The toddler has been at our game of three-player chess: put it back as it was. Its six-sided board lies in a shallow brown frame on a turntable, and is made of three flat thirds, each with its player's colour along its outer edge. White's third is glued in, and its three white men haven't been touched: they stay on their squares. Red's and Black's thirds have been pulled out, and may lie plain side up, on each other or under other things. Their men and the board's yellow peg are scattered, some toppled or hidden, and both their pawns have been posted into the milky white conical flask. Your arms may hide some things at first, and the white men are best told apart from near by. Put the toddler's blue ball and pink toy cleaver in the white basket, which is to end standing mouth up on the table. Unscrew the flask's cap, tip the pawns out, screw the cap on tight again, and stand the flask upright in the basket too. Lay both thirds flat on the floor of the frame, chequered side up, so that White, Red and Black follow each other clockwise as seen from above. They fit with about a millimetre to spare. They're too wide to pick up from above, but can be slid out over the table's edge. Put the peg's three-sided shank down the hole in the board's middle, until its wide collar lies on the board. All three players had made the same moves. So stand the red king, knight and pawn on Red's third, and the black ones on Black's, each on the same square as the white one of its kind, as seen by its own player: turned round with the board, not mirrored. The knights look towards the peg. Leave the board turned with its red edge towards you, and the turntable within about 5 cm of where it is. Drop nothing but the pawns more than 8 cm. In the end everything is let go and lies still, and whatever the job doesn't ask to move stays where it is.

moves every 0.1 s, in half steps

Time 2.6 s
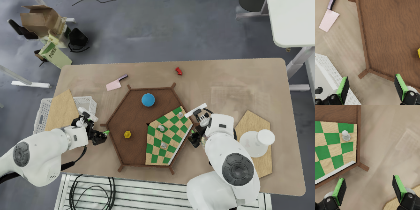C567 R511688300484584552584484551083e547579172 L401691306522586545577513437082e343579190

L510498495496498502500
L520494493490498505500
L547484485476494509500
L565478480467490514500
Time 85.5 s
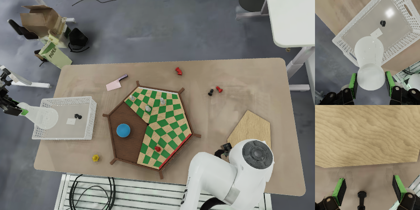C567 R537710262499600500536500407083e495600160 L332652317500600500578500437052e341579198

hold
hold
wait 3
L500514500
L500528500
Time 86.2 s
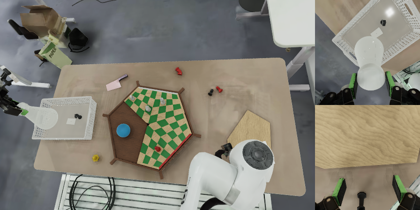C567 R537710262500600500535500406083e495600160 L331653317500600499578500437052e341579198

L500560502
L500580502
L500580502
L500564502
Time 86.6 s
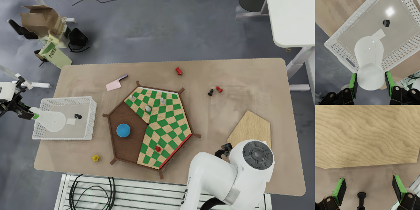C567 R537710262500600500535500406083e495600160 L331667317500600499578500437052e341579200

L502538500
L502526500
L500512500502500498517
L500506500502500498517
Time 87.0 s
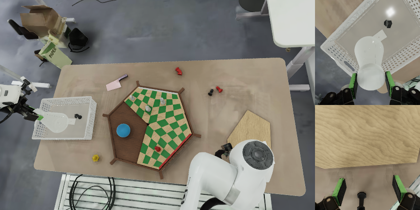C567 R537710262500600500535500406083e495600160 L331672317500600499577500437052e341580201

L500504500502500498517
L502502500502500500512
hold
hold
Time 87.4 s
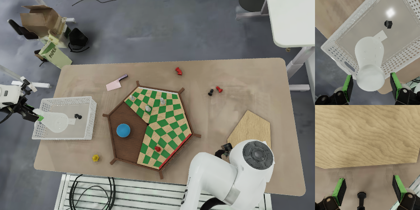C567 R537710262500600500535500406083e495600160 L331672317500600500577500437069e341580201

hold
hold
hold
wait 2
L500482500
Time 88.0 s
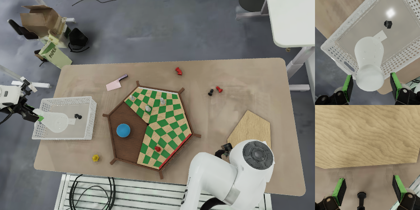C567 R537710262500600500535500406083e495600160 L331672317500600500577500437069e341580200

L500464500
L510446495
L520442493498502500500
L561476489498508500500
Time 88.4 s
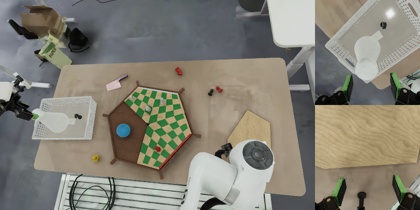C567 R537710262500600500535500406083e495600160 L335662316500600501576500435069e341579197

L593510483498512500500
L619536477498514500500
L619534477500516500500
L619528477502516500513
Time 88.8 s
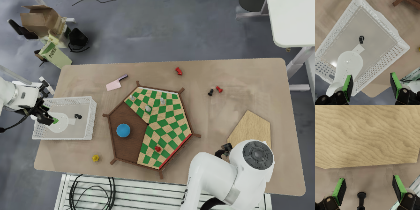C567 R537710262500600500535500406083e495600160 L355667312500600499570500428069e343579196

L621530477502516500513
L621532477500516500511
L621532477500514500500
L621532481500514500500
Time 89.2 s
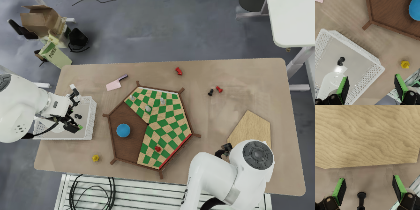C567 R537710262500600500535500406083e495600160 L384674306500600500559501419081e346579197

L621532479500516498500
L621530481498516498500
L623530481498516500500
L619530483500514500500
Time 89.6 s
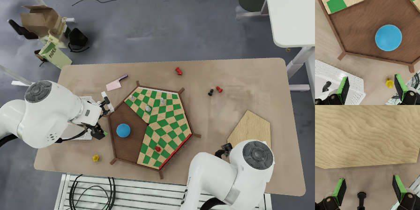C567 R537710262500600500535500406083e495600160 L407680302500600500550500413081e350580202

L613530484500514500500
L578520490500510500500
L552512495500506502500
L518502503
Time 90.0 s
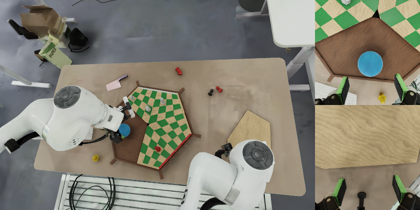C567 R537710262500600500535500406083e495600160 L425684299500600500543500410081e356582208

L506500502
hold
hold
hold
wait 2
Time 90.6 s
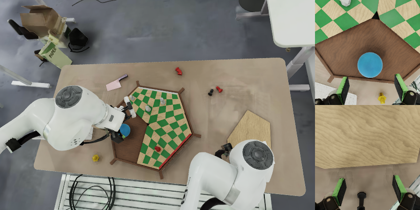C567 R537710262500600500535500406083e495600160 L425685299500600500543500410081e356582209

hold
hold
L500516500
L500532500
L500556502
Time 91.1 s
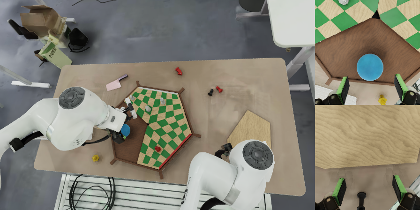C567 R537710262500600500535500406083e495600160 L425687299499600500543500410081e356582210

L500564502
L500550502
L500532500
L500510500500500500460
